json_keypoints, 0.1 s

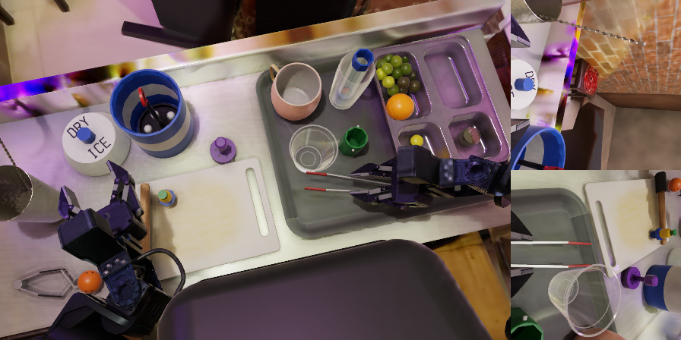R 251 -202 72, 22 68 -70, 95 -30 0, 27. L 327 239 191, 90 33 -29, 34 -94 0, 69. Camera 152 15 821, 22 -4 -98, -20 -98 0
{"right": {"points": [225.0, -284.1, 155.3, 229.0, -195.1, 71.7, 273.4, -209.3, 71.7]}, "left": {"points": [218.6, 199.5, 225.6, 341.8, 197.0, 190.7, 311.4, 280.7, 191.0]}}

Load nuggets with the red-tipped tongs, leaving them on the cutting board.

{"right": {"points": [226.4, -281.1, 190.4, 230.7, -195.8, 103.6, 270.9, -207.8, 103.9]}, "left": {"points": [218.8, 199.5, 225.5, 342.1, 196.5, 190.7, 311.5, 281.0, 190.9]}}
